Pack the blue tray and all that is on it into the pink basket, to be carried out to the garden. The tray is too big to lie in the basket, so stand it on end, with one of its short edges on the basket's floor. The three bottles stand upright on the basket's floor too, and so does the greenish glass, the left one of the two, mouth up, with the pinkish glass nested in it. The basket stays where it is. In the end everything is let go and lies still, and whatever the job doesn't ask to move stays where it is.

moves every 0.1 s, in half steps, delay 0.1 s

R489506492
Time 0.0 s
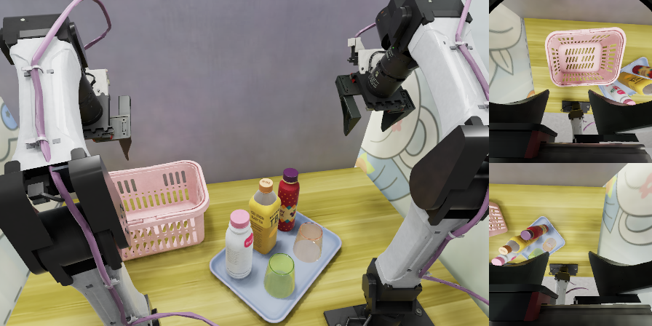C537 R564585394490587548598500519087 L428587369490589544598501521087

R479510484500500498500
R455520461505502495500
R436520443514504493500
R422530419518508493500
R420540411522512494500
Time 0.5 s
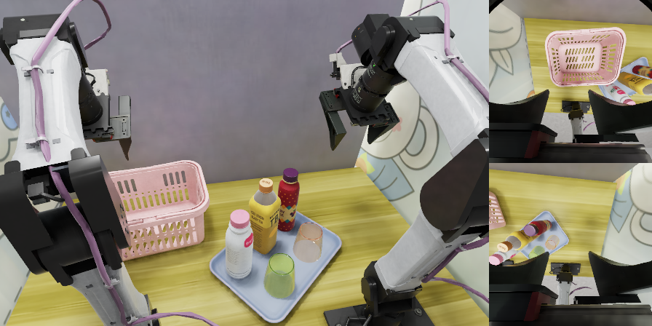C537 R554592387490588547597497525087 L428587369490589544598501521087

R426554412521514498500
R435558418524518501500
R445560426527518505500
R448560433531516510500
R455560438534514515500
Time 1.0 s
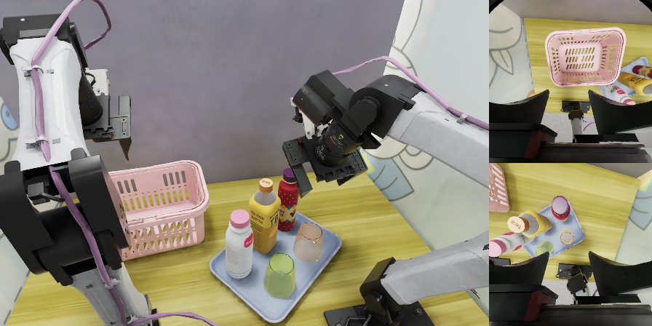C537 R535606366489583555594491533087 L428587369490589544598501521087

R455560440535512519500
R458562443536510525500
R456562446537508532500
R459560449537504538500
R461558450537500542500
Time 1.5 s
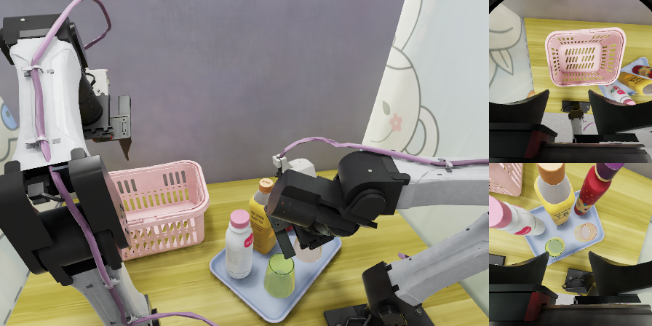C537 R526623350480573566591489540087 L428587369490589544598501521087

R467544461533500541500
R469532471527502540500
R476510487520504534500
R482498498513506529500
R485488503508506522500
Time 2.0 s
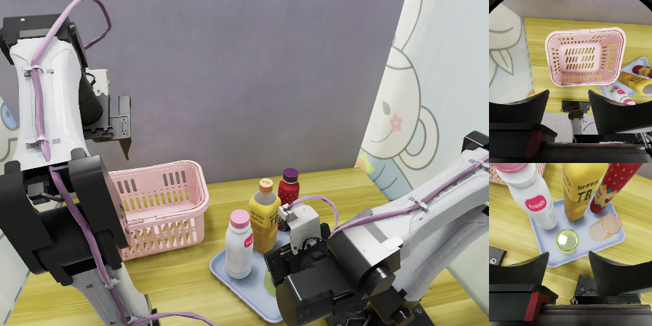C537 R520636339464556575588495546087 L428587369490589544598501521087

R489488504507504516500
R491488504506502511500
R493490505506502509500
R493490505504502509500
R493492505505502507500
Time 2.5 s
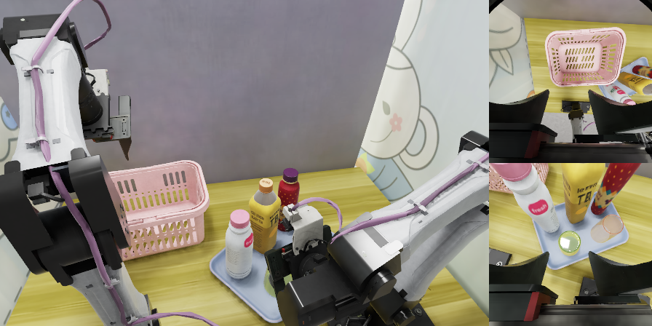C537 R519635340462553576589499545087 L428587369490589544598501521087

R495492503505500507500
R498494502
hold
hold
hold
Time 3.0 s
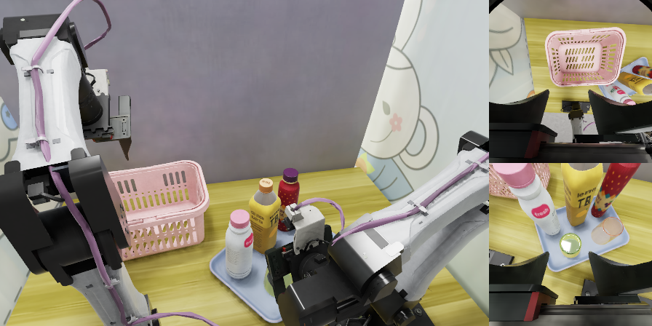C537 R519634340461549578590501544087 L428587369490589544598501521087

hold
hold
R500504502
R499508504
R500516510
R499522514
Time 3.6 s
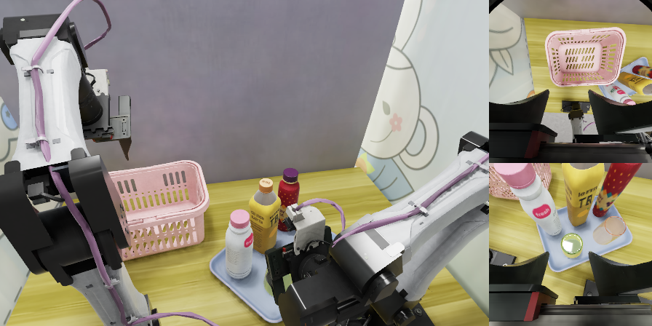C537 R518635340459549577589504545087 L428587369490589544598501521087

R502530521502500492500
R503536525502500488500
R505538525503498486500
R506540524503496486500
R506538522501494486500
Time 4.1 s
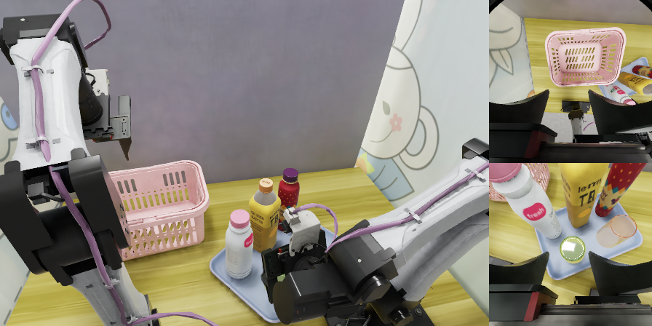C537 R516641343459547578590507543087 L428587369490589544598501521087

R504536521501494484500
R505530517501494484500
R504526511499494484500
R505520507499494485500
R504516503498496487500
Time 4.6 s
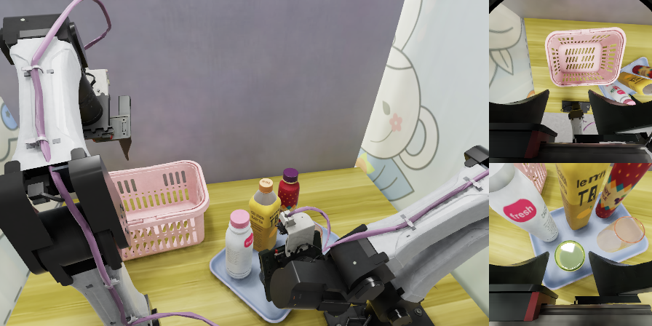C537 R515645347459547578590505543087 L428587369490589544598501521087

R506514501498496489500
R504512499498496491500
R504510499495498493500
R502508498495498493500
R500506498497498495500
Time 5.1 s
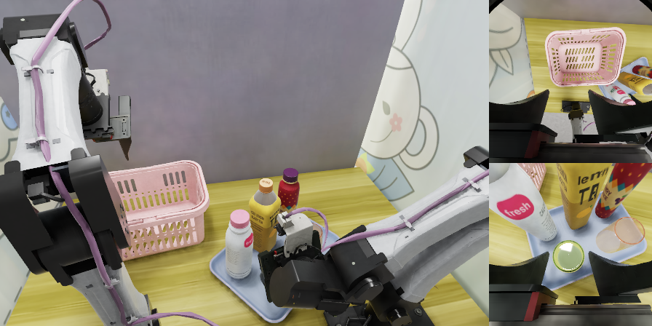C537 R516646348460548578590503544087 L428587369490589544598501521087

R500504498
hold
hold
hold
hold
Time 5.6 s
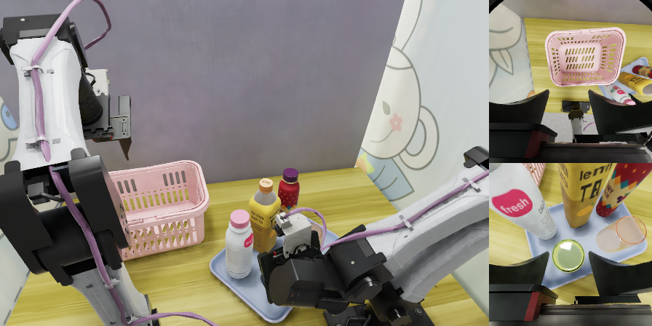C537 R516647347460550577589501545087 L428587369490589544598501521087

hold
R500500502500500500460
R500498502500500500460
R498498500500500500460
R498500500500500502460
R498498500500500502460
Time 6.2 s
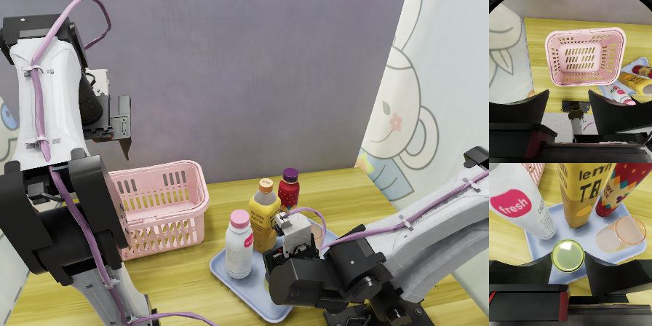C537 R516647347461550577589501545065 L428587369490589544598501521087

R498500500500500500460
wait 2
R498496500
R500494500
R500478500 L513498498503498495500
R500462500498502502490 L523498498504498489500
R500434502491510504490 L552494494511494474500
R497410504484516509490 L579490493518492459500
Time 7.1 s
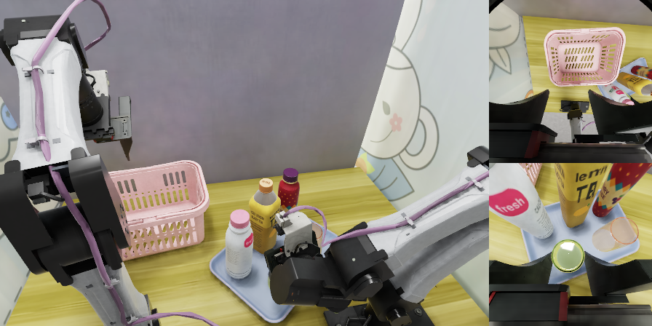C537 R519646348464552577589496545065 L429587369492590543597498523087

R496394507472528519490 L612480490529490445500
R498390510462536525490 L634472492535488436500
R499384514456540538490 L649468489537488428500
R497382516452540548490 L653470487534488421500
R501382516456536559490 L654472484530488418500
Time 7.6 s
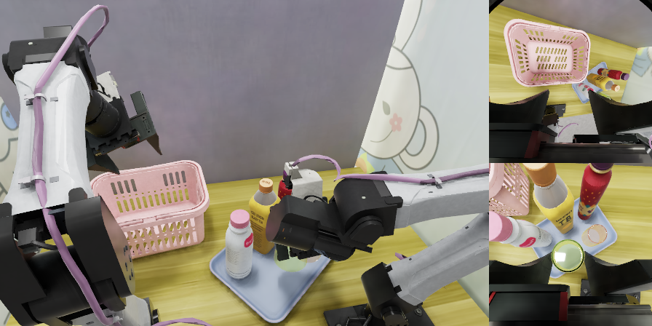C537 R522625352477564574597508523065 L448587368514579560589464527087

R501386516461530564490 L653472479527488416500
R504394513468522567490 L652472475523488415500
R504398513474518570490 L646472472517486414500
R497404514484512572490 L638476472513484413500
R491406516491508576490 L627482476509480414500
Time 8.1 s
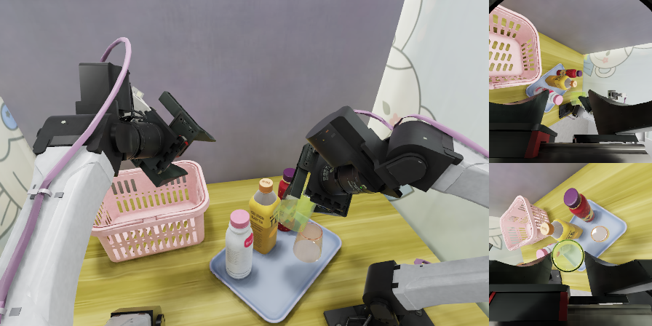C537 R525604361468566568586550491065 L478583366543546578560421513087

R486416522495502575490 L604490482505478422500
R481424525499500575490 L583494492502474429500
R470446527498490571490 L548496503498470447500
R464468526496484571490 L526498511496472460500
R457478522495476568490 L501494515499476475500
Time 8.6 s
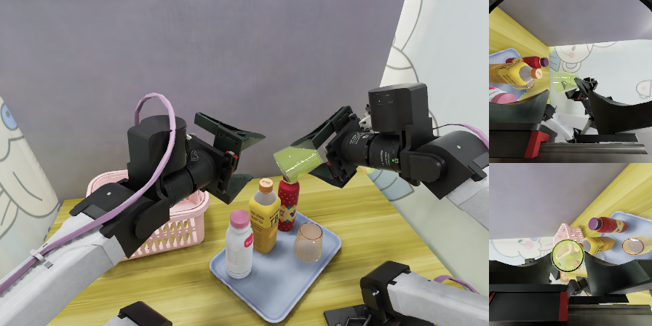C537 R526586374451538578548587488065 L503581361555516582521402505087

R454482515493470568490 L492492511501482486500
R452490505492462564490 L491494506499488494500
R451500499486458558490 L494492501501494496500
R452510486484454550490 L496490499
R453510479483452546490 L499492496
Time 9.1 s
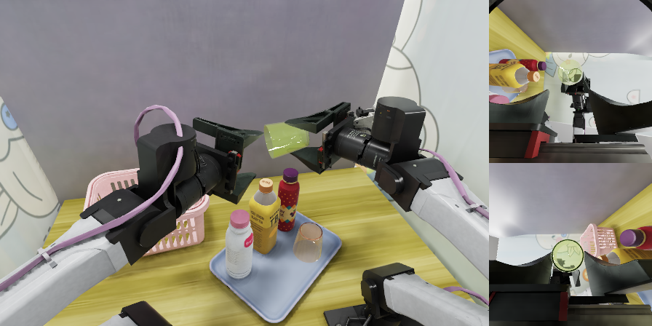C537 R520581383431507572510599500065 L502581363547513587513401508087

R460508474485456536490 L501492496
R469508471484460529490 L501494496
R478510475484468521490 L500494498
R484508477487476516490 L500496498
R489508482488484508490
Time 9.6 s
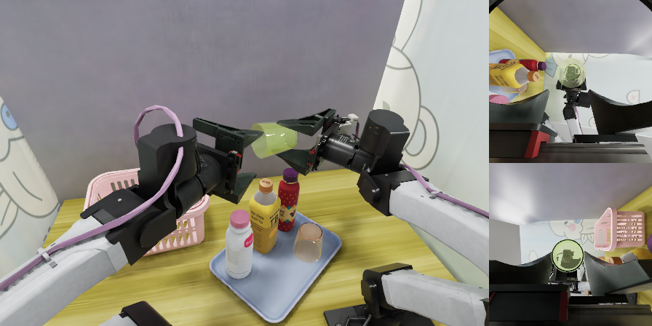C537 R514581382418493557491600499065 L502581363547513587513401508087

R493508486489488504490
R494506489493492503490
R496504489493494503490
R496504489496494501490
R496504489496494501490
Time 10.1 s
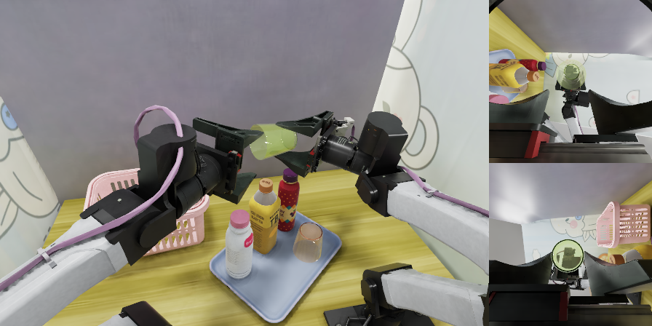C537 R513581381416492554488599495065 L502581363547513587513401508087

R498504491496494501490
R497502493
R499500496
hold
hold
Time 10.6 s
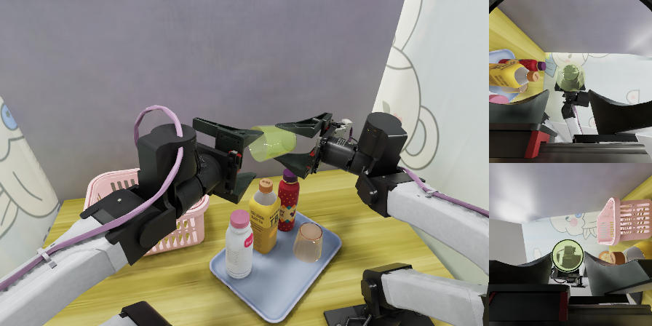C537 R513582380415493551487599492065 L502581363547513587513401508087

hold
hold
L507500505
L514500511
L522502525
L527510540500500500500
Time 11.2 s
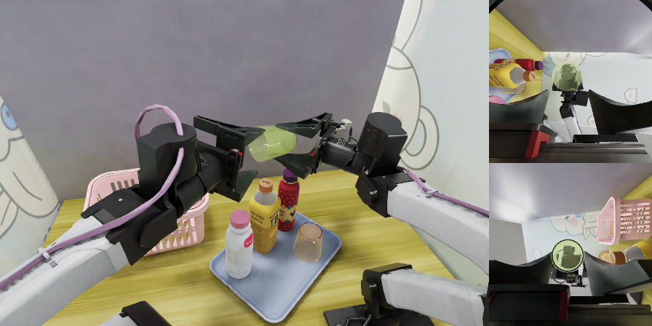C537 R513582379414493551487599492065 L503579363548511587511401506087

L521512549
L512510551
L501508545
L495500538
L493490523
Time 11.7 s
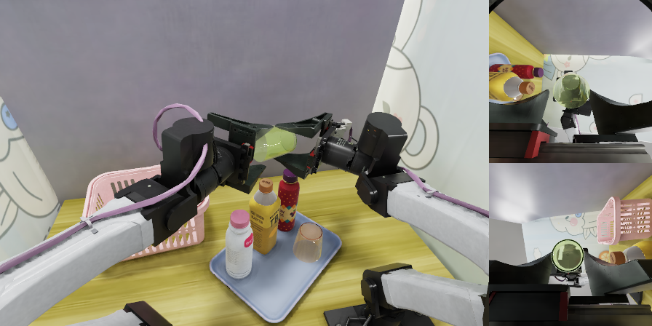C537 R513582379414493551487599492065 L508583372548512587512401508087

L493484513
L496484507
L496484507
L496484507
L496484507
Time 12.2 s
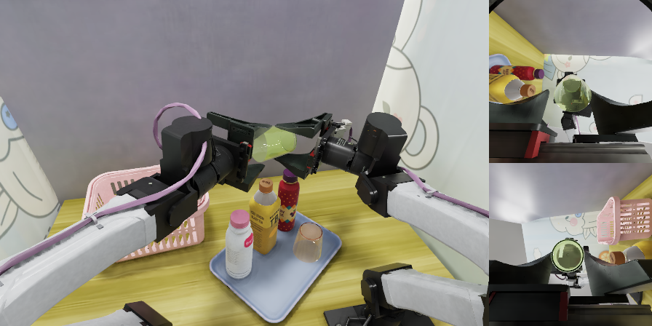C537 R513582379414493551487599492065 L507583374549513586512401508087

L497486505
L497492504
hold
hold
hold
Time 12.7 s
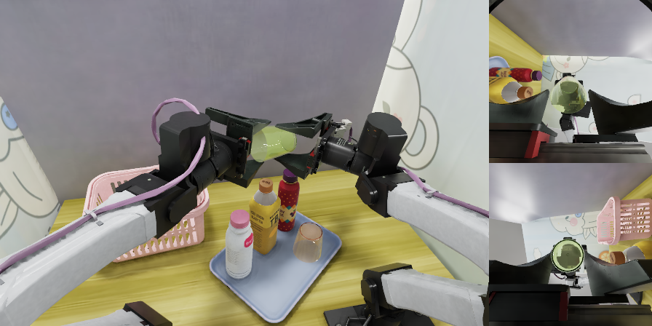C537 R513582379414493551487599492065 L507581375548512587512401507087

hold
L500500500500500500460
L500500500500500500460
L500500500500500500460
L500500500500500500460
